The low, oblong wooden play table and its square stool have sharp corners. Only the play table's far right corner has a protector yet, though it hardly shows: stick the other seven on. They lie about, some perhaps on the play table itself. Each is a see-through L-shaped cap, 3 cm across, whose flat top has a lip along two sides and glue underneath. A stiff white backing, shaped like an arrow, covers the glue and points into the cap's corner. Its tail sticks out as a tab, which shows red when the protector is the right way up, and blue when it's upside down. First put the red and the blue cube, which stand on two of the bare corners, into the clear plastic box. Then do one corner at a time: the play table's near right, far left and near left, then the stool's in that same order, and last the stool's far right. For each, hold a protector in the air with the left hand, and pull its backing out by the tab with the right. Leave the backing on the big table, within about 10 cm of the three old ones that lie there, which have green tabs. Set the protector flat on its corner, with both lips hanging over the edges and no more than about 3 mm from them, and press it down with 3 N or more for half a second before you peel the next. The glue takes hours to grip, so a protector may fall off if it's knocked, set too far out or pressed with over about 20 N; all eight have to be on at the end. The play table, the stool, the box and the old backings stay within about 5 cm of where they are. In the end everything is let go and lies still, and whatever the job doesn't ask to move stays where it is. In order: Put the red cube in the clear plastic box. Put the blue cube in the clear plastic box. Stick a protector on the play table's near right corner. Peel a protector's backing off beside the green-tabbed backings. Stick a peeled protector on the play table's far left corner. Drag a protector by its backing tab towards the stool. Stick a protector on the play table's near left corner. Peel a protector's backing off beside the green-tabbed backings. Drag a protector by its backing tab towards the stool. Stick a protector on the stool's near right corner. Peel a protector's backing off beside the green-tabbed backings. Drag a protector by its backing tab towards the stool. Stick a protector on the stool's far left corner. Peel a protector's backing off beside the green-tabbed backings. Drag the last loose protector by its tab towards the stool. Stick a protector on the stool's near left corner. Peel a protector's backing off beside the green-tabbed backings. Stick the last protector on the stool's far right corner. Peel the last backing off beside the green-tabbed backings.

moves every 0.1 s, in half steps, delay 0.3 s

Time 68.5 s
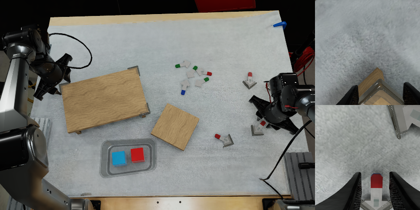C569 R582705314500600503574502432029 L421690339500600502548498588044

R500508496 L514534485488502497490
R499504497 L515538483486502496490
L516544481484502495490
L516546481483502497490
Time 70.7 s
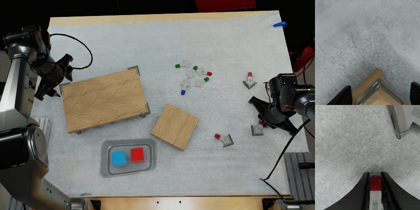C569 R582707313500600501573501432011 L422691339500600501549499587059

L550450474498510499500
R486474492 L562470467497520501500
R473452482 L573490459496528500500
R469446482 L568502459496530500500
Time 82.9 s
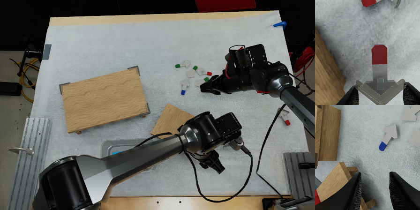C569 R532684334434573516573558536029 L526691287509600500566494425044

R462482494517468515500 L443478550500516477490
R462482494517470515500 L444480548500516477490
R462482494517470515500 L443480550500518477490
R463482492517470515500 L441478549498518476490
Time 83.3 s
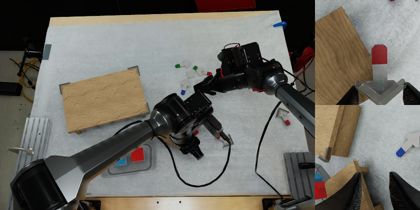C569 R526681333427567510562560550029 L515688295519598497559487420044

R465482493519472516500 L444478548498518476490
R463482492519470516500 L440478546498518476490
R460480493519470518500 L439478545497516477490
R465482493518472517500 L449476539499516478490
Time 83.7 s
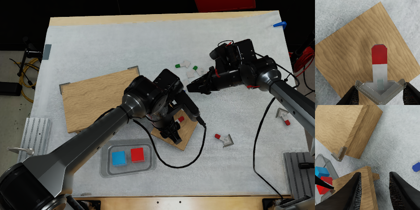C569 R521679333421561504549560564029 L505685305529595495550480416044

R461482491518470520500 L452478539498516480490
R454480491522466522500 L452482539498516480490
R449480488526462527500 L455486534497514482490
R445478486528462528500 L461486530496512484490
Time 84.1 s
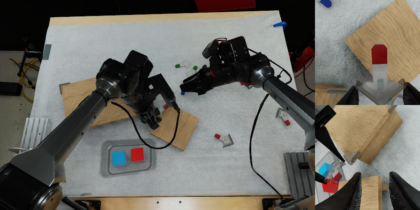C569 R515676333415553497533558575029 L494682314539592493542475413044

R447482483527462530500 L469488526496510486490
R447484483527464530500 L474488520496510486490
R448488481527464530500 L486492508497506489490
R448492481526466531500 L497494501496504491490
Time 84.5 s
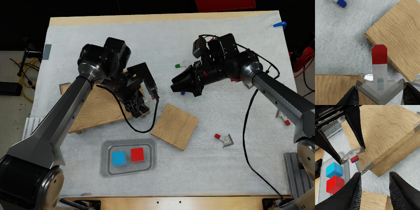C569 R507674332410542486510551586029 L486680321546588489534472410044

R465494484519476523500 L505496496497502494490
R470496484513480517500 L506496494
R473498486509484512500 L505496496
R471500485507486511500 L505496496
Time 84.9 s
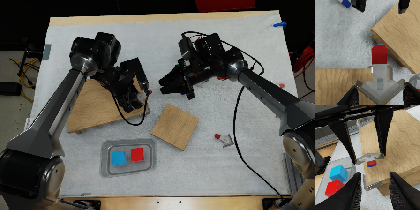C569 R499673329408531474487539591029 L483680323548587488530470409044

R477502484505488508500 L505496496
R481502484504490505500 L502498497
R484500488504492505500
R484500488501492503500
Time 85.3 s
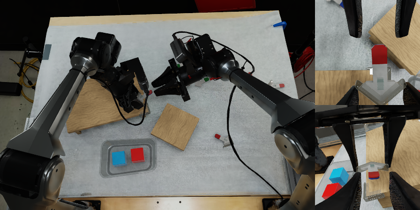C569 R494673328409526468478534592029 L483679323550586487529469409044

R482502487499492502500
R487502487499494502500
R493500489
R496498491
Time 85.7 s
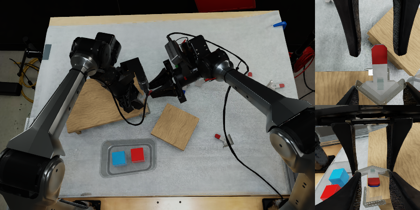C569 R491674327410525465474531591029 L484679322550585486529469410044

R499498495
R499498495
R499498495
R499498495
